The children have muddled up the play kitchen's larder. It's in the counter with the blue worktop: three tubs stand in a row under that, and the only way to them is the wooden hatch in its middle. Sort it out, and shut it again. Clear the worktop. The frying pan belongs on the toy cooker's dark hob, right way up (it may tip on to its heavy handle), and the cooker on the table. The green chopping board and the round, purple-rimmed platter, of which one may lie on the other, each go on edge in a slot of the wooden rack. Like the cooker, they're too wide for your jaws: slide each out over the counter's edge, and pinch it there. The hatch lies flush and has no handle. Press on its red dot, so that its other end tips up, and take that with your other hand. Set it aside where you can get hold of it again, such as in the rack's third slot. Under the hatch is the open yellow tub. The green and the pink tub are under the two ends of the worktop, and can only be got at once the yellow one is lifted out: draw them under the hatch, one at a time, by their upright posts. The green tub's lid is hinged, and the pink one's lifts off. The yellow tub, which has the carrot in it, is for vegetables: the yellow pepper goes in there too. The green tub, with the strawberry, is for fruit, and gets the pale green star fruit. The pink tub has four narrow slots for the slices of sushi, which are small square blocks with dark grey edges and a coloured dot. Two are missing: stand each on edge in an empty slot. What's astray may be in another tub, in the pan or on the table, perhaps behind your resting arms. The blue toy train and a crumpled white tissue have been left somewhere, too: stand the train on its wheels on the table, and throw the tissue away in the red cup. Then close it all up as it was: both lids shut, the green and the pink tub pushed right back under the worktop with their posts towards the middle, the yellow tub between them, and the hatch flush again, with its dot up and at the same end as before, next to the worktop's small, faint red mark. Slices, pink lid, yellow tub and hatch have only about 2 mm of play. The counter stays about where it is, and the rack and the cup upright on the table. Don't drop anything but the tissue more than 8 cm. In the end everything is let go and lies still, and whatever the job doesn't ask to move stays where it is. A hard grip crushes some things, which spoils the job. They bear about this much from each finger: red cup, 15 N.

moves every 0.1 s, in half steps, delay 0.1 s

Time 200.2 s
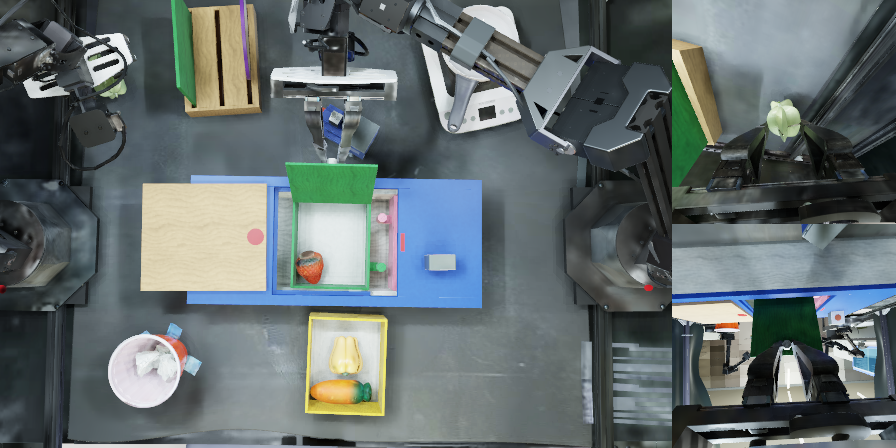C587 R501671277498558418600499497013 L413702320495599516406501465039

L531414451
L547418419
L559424393
L558426386
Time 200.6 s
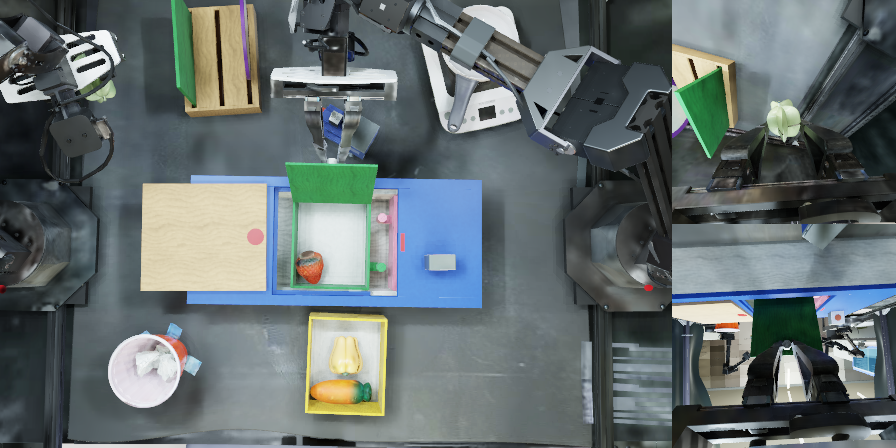C587 R501671277498558418600499497013 L417685310495599515406501465039

L566438386495504503500
L574448387497504504500
L590464390497508504500
L600478393497510504500
